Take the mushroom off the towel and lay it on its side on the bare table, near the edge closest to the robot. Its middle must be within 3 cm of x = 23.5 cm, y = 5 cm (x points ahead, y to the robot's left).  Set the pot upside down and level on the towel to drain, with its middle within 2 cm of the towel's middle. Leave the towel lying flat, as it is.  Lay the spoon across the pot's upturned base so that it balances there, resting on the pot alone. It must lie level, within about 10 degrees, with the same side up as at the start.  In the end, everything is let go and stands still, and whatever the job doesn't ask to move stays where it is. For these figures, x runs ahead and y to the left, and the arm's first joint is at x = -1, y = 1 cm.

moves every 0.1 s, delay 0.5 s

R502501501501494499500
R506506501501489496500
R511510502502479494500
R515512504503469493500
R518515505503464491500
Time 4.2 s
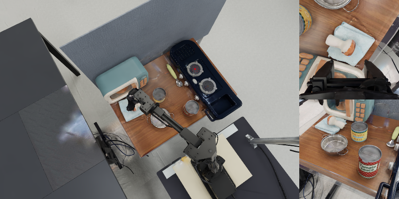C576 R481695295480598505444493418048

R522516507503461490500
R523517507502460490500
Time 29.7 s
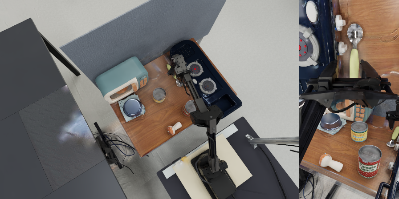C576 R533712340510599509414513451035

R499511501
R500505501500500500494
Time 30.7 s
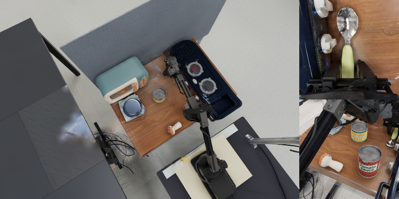C576 R529723343512599508414514451023

R500501500500500500504
R500494499
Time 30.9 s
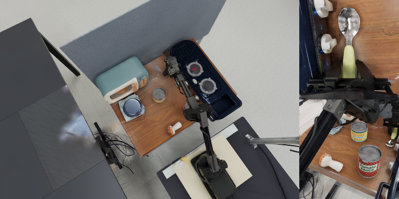C576 R529723343512599508414515451020

R498487498
R496474492499498500500
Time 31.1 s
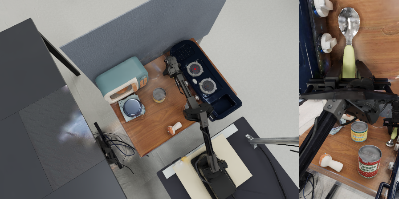C576 R529723344512599508414515451020

R492463485497497499500
R487452473495494499500
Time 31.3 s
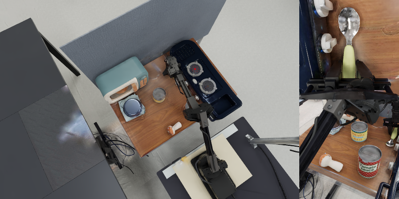C576 R529723344512599508414515451020

R483450462492492499500
R476455451490488498500
R470460446491485498500
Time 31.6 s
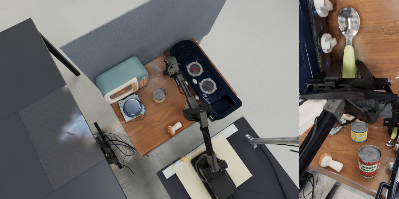C576 R529722343513599507414515451020

R461472442492482498500
R453481442493480498500
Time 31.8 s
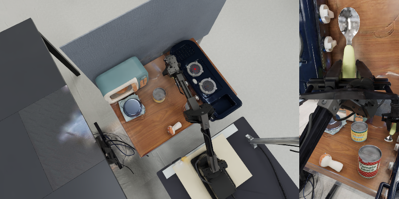C576 R528715339514599504415514450020

R447494445496480499500
R444503448499480501500
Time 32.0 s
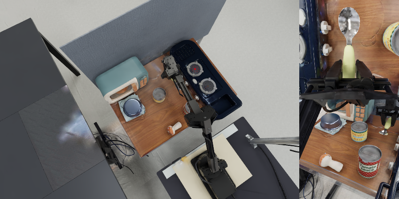C576 R525706331517599498417513445020

R438511456503480505500
R435515465508481509500
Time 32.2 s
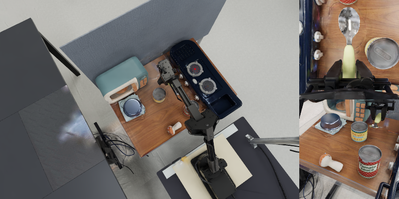C576 R520700321519598494423511437020

R443521477510484510500
R450524485510485510500
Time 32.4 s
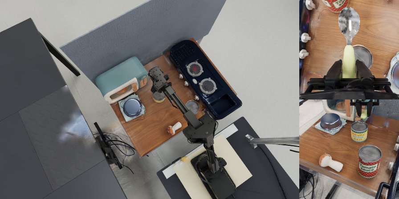C576 R512698311522597492431510428020

R468525492506490506500
R483522496503494503500
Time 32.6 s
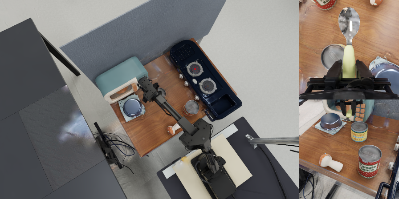C576 R501699302523597495441509420020

R494514499502498501500
R499509500
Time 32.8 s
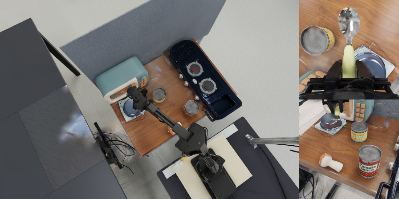C576 R489701297514599504450511414020

R501504500500500500515
R502503501500500500515
